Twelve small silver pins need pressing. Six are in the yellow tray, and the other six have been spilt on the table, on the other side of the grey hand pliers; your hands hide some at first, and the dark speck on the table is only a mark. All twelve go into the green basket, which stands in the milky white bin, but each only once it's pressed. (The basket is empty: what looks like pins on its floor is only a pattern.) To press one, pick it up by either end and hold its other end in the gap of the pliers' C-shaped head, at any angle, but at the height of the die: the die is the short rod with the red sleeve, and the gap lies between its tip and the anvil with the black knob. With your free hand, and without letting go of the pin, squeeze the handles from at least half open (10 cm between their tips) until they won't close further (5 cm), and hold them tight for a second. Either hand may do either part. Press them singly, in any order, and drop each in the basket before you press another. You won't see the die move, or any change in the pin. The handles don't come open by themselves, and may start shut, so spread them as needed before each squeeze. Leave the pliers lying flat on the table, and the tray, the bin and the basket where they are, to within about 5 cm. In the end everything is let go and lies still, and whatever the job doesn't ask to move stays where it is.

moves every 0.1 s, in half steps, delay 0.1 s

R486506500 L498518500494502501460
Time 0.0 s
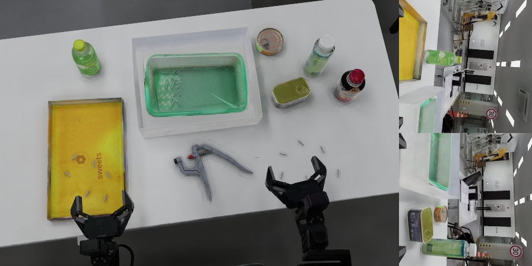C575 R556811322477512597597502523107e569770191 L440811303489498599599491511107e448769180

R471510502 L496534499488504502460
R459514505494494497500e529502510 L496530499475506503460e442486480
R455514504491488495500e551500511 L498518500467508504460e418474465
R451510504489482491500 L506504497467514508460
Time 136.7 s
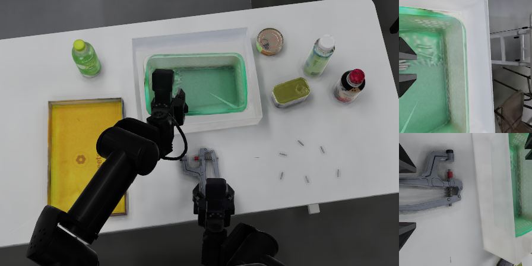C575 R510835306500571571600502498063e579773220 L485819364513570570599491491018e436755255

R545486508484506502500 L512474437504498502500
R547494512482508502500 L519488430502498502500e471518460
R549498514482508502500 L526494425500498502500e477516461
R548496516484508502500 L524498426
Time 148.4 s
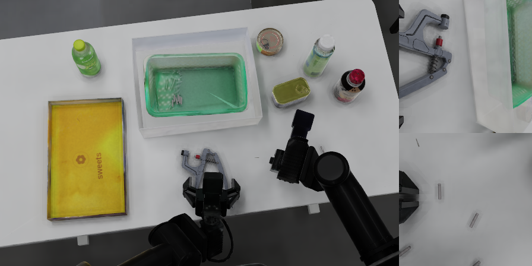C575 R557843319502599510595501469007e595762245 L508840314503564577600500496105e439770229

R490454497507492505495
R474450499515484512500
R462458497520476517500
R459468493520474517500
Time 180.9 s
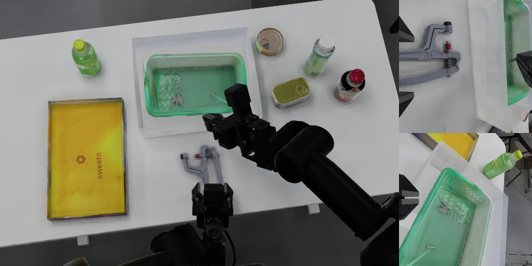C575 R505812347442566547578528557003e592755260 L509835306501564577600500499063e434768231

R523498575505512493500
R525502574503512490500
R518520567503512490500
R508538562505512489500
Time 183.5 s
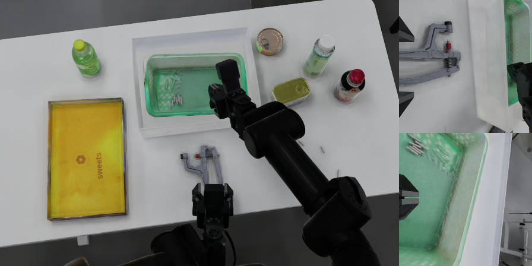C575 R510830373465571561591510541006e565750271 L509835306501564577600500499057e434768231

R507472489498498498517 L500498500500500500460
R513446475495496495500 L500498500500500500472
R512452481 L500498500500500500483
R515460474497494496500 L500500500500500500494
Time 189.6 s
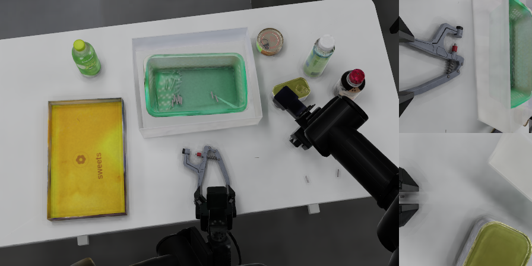C575 R568842340489599511570500571017e596740272 L510836305497564577600500504062e437769231

hold
hold
hold
R500500498500500500494 L500500500500500500540
R500500498500500500494 L500500500500500500540
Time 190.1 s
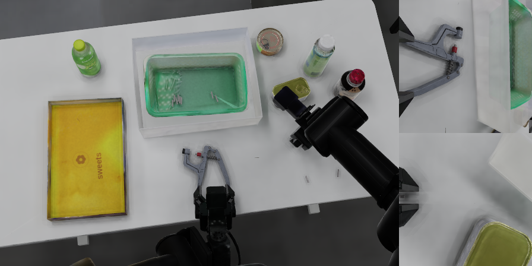C575 R568842340489599511570500571016e596740272 L509836305497564577600500504068e437769231

R500500500500500500492 L499500504500502500532
R502500500500502500493 L501502506500502500514
R488474498501502506495 L501504508500502500505
R474446497502502512500 L501504508
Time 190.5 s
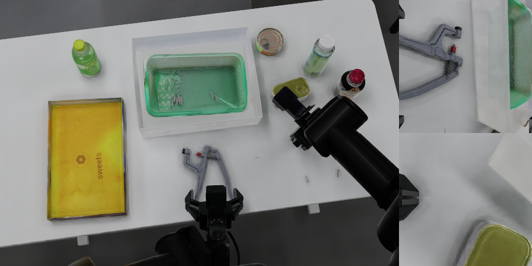C575 R567842340488599511570501571003e597740271 L509836305497564577600500503105e437769232

R478454501503500508500 L503502506
R462472499504502513500 L505502507
R437482492505504521500 L505502507
R427482491507504523500 L505502509
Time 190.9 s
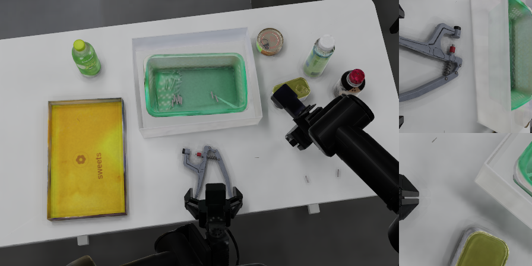C575 R560835339480597513571505570003e601739269 L509837307497564577600500503105e437769232

R455488492504502515500 L505502505
R453492492504500515500 L503502504
R439492492506502519500 L505502507
R423494488505504523500 L505502509500502500500
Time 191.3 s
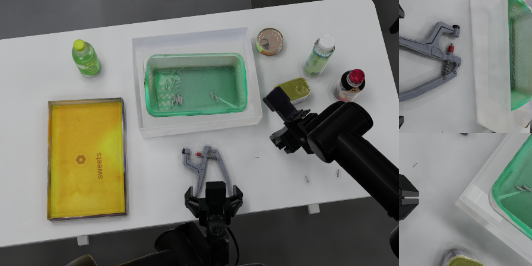C575 R549833337468593517572511569003e602742266 L509838308497564577600500503105e438769233

R449496491502502516500 L505502505
R449496491502502516500 L503502506
R437492492505502521500 L505504509
R421492486505502523500 L505502511500502498500
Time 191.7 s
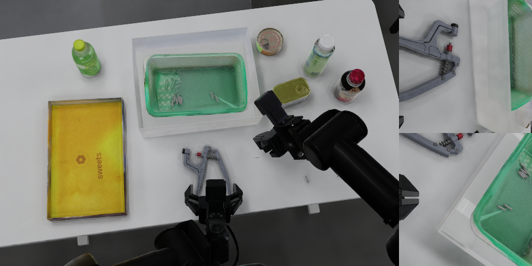C575 R538832336457588521571519568003e602745263 L509838309498564577600500503105e438768233

R451496490502502514500e488526482 L505502507
R449494491504502515500e486526480 L503502506
R435492492505504521500 L503504508500502500500
R421492484505502525500 L505502511
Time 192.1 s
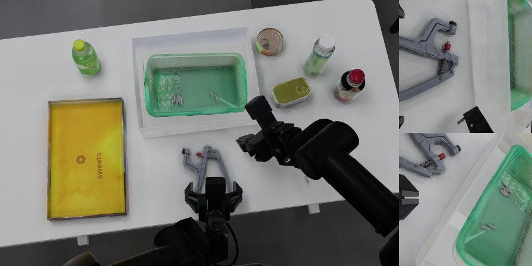C575 R526831334447581525570525567003e600750260 L509839311499564577600500502105e439768234

R451496490502502514500 L503502506
R451498492502502514500 L505502507
R434494498505504521500 L505504509500502500500
R428498493505502523500 L505504511
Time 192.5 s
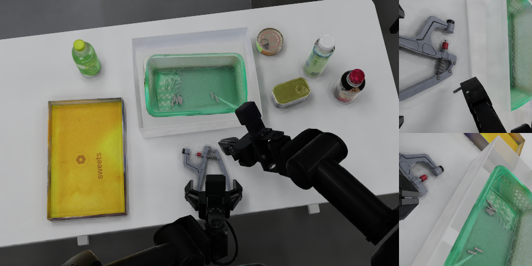C575 R514830332437572528567532567003e597754257 L509839312499564577600500501105e439768235

R452502494502502514500 L503502508
R463504503501502510500 L505502507e500496512
R464504510503502510500 L505502505500502498500
R466504510503502510500 L505500507
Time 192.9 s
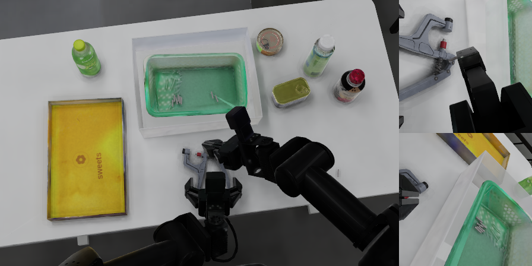C575 R503830332430565530564538567003e591758255 L509840314499564577600500501105e440768236

R471506504501502508500 L503500504
R477504503 L504502502
R481502504501500504500 L504502502
R483500506501500506500 L504500502
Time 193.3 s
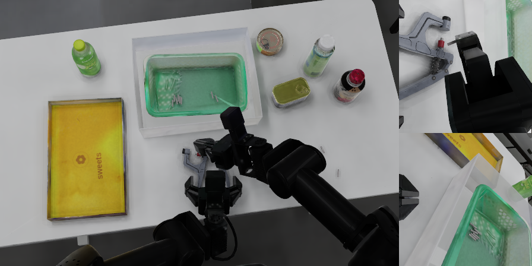C575 R498831333427561532563540567003e587760255 L509840315500564577600500500105e440767237

R483502504 L504500502
R483502504501500504500 L506500503
R483500506 L506500503
R491500505 L506500503
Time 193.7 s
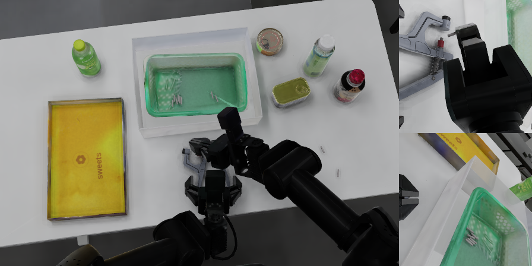C575 R495832333425558532562542567003e584760256 L509841315500564577600500500105e440767237

R496496503 L504500501
R498494504 L504498501
R498496504e497504496 L504498501
R498496504 L504498501
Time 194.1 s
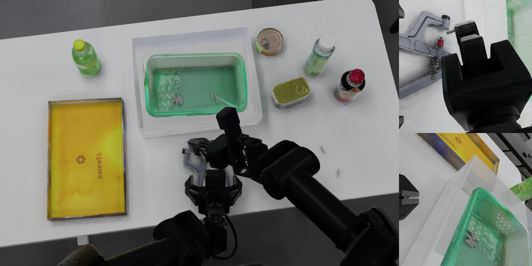C575 R495832334425558532561542567003e583761256 L509841315500564577600500500105e440767237

R496496501
hold
hold
hold
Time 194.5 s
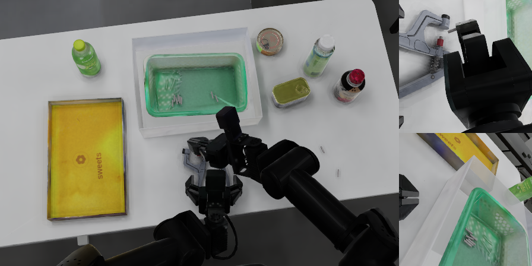C575 R494832334425558532561542567003e583761255 L510841315500564577600500500105e440767237

hold
hold
hold
R500508500 L500504498
R500514500 L501508496
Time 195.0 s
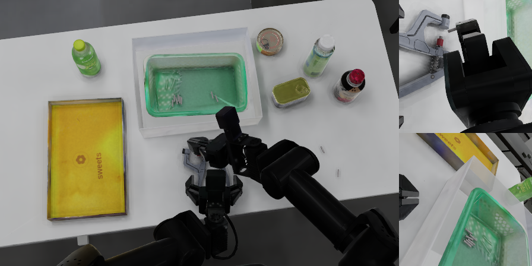C575 R494832334425558532561542567003e583761255 L510840315500564577600500500105e441767237

R500518500 L501512494
R500520498 L501512492
R498518498 L501512490
R500518500 L499514492
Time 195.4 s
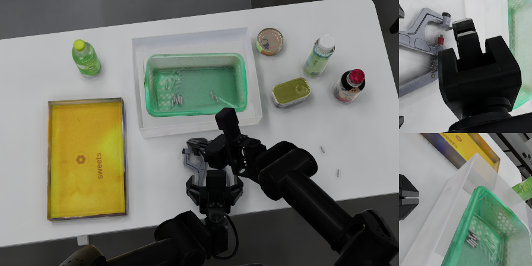C575 R494835334425558532561542567003e581762255 L510841315500564577600499500105e441767237

R500514500 L499512492
R502508500 L499508492
L501506494
L501506496
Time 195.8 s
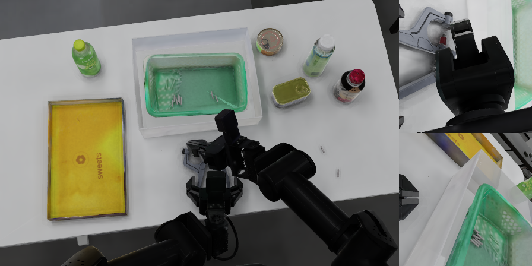C575 R494837334425558532561542567003e579762255 L510843315500564577600499500105e442768237

L501504496
hold
hold
hold
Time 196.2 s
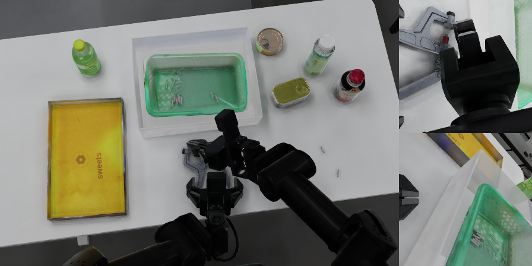C575 R494837334425558532561542567003e579762256 L510843314500564577600500500105e442768236

hold
L498498498500500500494
L499496496500500500494
L497496494500500502488
L495496493500500502488
L497496496498500500488
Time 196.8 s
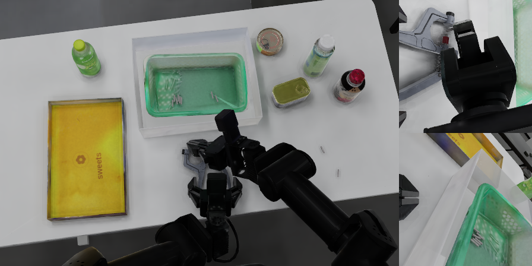C575 R494837334425558532561542567003e579762256 L511842314500564577600500500096e442768236

L497498496498500500488
L495498495500500500488
L495496495500500502488
L495498495500500502488
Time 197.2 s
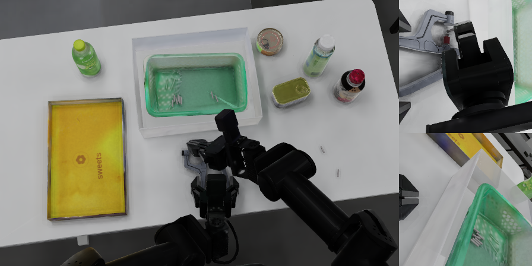C575 R494837334425558532561542567003e579762256 L510841313501564577600499500081e440768236

L496498498500500500488
L496498498500500500488
L496498498500500500488
L494498497500500500488
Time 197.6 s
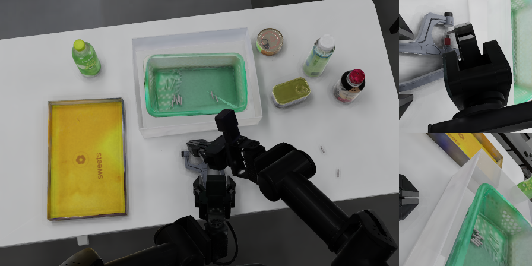C575 R494837334425558532561542567003e579762256 L510841312501564577600499500066e440768236

L495498495500500502488
L496498498500498502488
L498498498500500500488
L498500500500500500488
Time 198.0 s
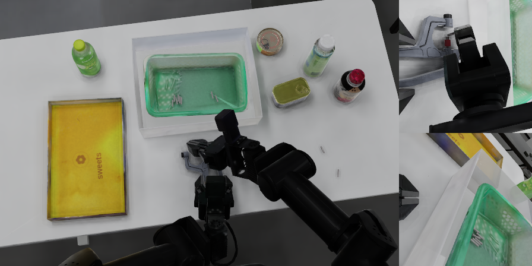C575 R494837334425558532561542567003e579762256 L510840311500564577600500500056e439768236

L498500500500500500494
L498500502500500500494
L498500502500500500494
R494502497 L500500500500500500460
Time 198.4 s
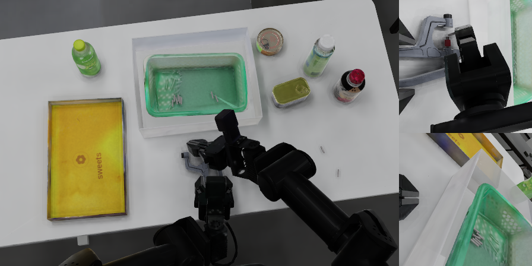C575 R494837334425558532561542567003e579762256 L510840311500564577600500500056e439768235

R491502493
R491502493
R495500495
R496500498
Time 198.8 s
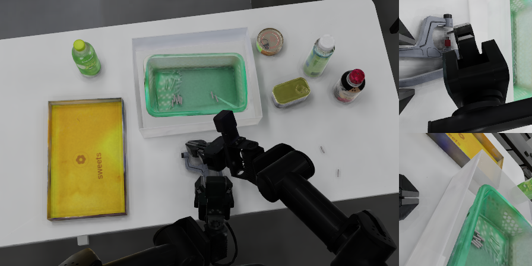C575 R493837333425558532561542567003e579762255 L510840311500564577600500500055e439768235

hold
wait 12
R508472499500502500500 L500500500500500500514
R516442498 L500500500500500500508
R516450504 L500500500500500500506
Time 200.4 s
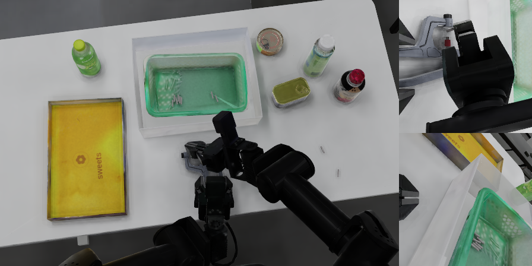C575 R493834332426558532562542566003e581762255 L510840311500564577600500500059e439768235

R519448508504506497500 L500486488
R522440505503510490500 L499472474
R523424509505512491500 L500468466
R527432528505512493500 L499484478
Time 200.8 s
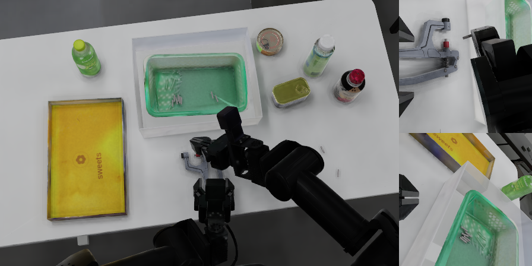C575 R497823333430561537567538564003e589760253 L510836308500564577600500500063e437767235

R531444542505510493500 L499496492
R534448551505510491500 L498502498
R528458564507512491500
R527474572507512491500
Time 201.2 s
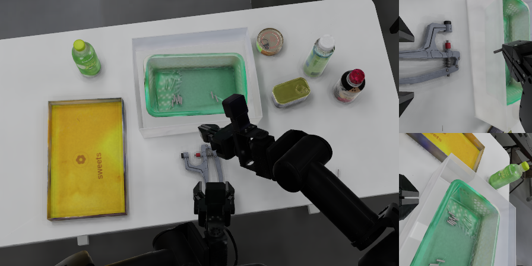C575 R503813340437565544574532559003e592758255 L510835307500564577600499500063e435767234

R529486574505512491500
R529492576503512490500
R526498578503512490500
R524500578505512491500e460488531
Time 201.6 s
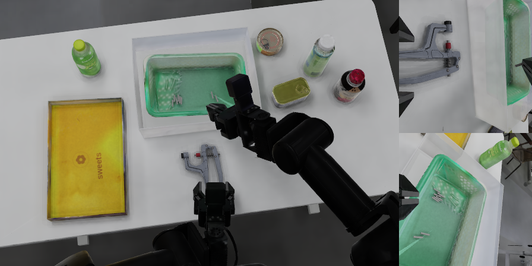C575 R508812353446568550581524554003e588755261 L510835307500564577600500500063e435767234

R517518569505512491500e452492526
R508536560503514490500
R508542551503512490500
R502524531501506494500
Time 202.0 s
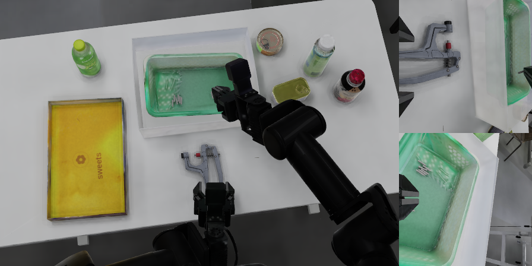C575 R511818366456569557587516547003e579754266 L510835307500564577600500500063e435767234

R499522520501504496500
R498526518502506496500
R496530512501506496500
R499524510
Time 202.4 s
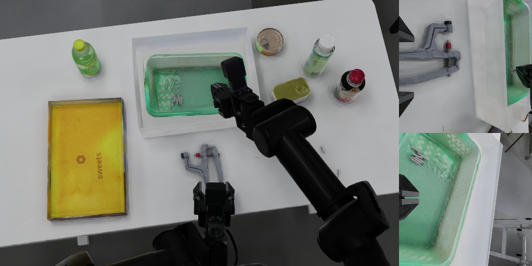C575 R511824370460570559589513544003e572753269 L510835307500564577600500500063e435767234

R501516510502502498500
R501514510502502496500
R499514508
R499510508500504498500
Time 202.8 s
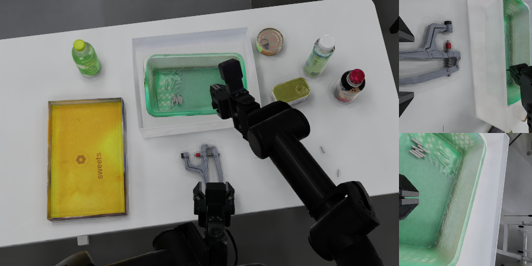C575 R510828371463571560590511543003e567752270 L510835307500564577600500500063e435767234

R501510508
R499508508e488486513
R501502508e496488512
R507498507
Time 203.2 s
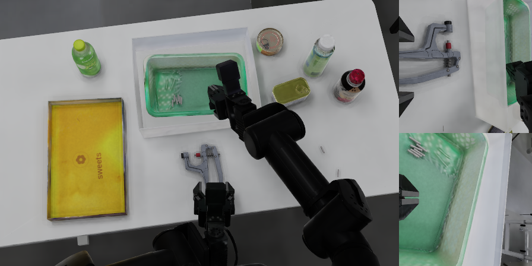C575 R509830372464571560590511541003e564751271 L510835307500564577600500500063e435767234

R507496507
R505498505
R503498504
R503498504
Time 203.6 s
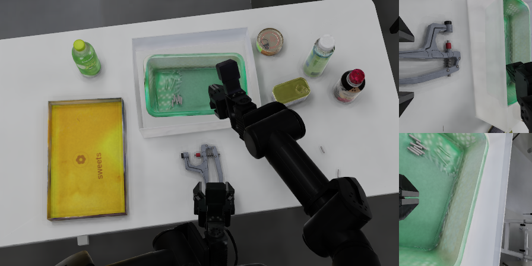C575 R510830372464571561590510541003e564750271 L510835307500564577600500500063e435767234

R502498502
hold
hold
R500498502500500500524 L500500500500500500460
R500498502500500500524 L500498500500500500460
